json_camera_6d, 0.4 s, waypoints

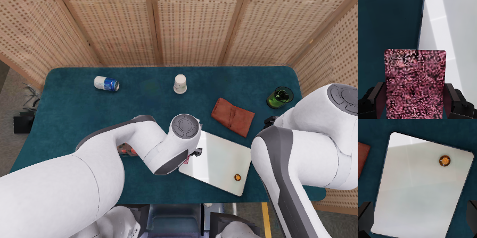R 274 90 610, -1 38 93, -11 92 -38, 85. L 20 133 777, 1 35 94, 97 24 -10, 53. Camera 904, -1 -36 -93
{"right": {"position": [0.274, 0.090, 0.610], "rotation": [0.993, 0.109, -0.033, -0.114, 0.919, -0.376], "gripper": 0.085}, "left": {"position": [0.020, 0.133, 0.777], "rotation": [0.261, -0.904, 0.339, 0.965, 0.241, -0.102], "gripper": 0.053}}

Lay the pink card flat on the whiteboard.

{"right": {"position": [0.274, 0.090, 0.610], "rotation": [0.993, 0.109, -0.033, -0.114, 0.919, -0.376], "gripper": 0.085}, "left": {"position": [0.118, 0.129, 0.809], "rotation": [0.259, -0.903, 0.342, 0.966, 0.237, -0.104], "gripper": 0.042}}
